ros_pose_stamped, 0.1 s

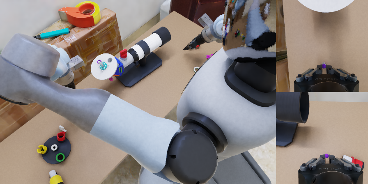R 370 -410 507, 50 2 -86, 3 -100 0, 11. L 516 205 529, -2 -1 -100, -100 6 2, 11. Camera -15 357 1415, 36 -37 -86, -72 -70 0
right_pose: {position: {x: 0.3697, y: -0.4096, z: 0.5074}, orientation: {x: -0.965, y: -0.016, z: -0.261, w: 0.005}}
right_gripper: {position: 0.0108}
left_pose: {position: {x: 0.5161, y: 0.2050, z: 0.5290}, orientation: {x: 0.684, y: -0.729, z: -0.003, w: 0.013}}
left_gripper: {position: 0.0111}

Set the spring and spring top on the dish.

right_pose: {position: {x: 0.3696, y: -0.4096, z: 0.5073}, orientation: {x: -0.965, y: -0.016, z: -0.261, w: 0.005}}
right_gripper: {position: 0.0000}
left_pose: {position: {x: 0.5190, y: 0.2053, z: 0.5907}, orientation: {x: 0.685, y: -0.728, z: 0.001, w: 0.011}}
left_gripper: {position: 0.0000}
